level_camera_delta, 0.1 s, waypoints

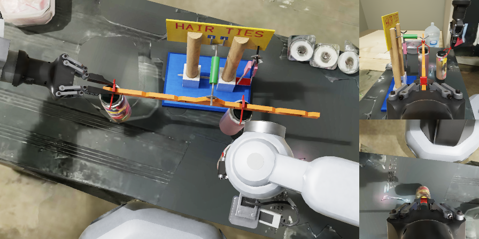R 116 899 90, 0 100 6, -99 -1 16, 15. L -142 869 263, 91 41 -10, -10 -1 -99, 15. Camera 1134, 0 98 22, 100 0 0

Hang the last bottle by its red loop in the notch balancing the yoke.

R537487514486533505485 L500500500500500500485
